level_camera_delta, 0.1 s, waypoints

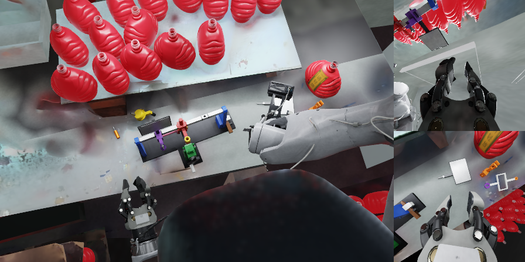R 262 930 360, 31 76 57, 94 -16 -30, 38. L -167 807 133, -26 -14 96, -89 -35 -29, 20. Camera 1042, 0 95 32, 100 0 0

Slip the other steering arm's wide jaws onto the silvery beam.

R527520508504519502501 L500501499500500500501
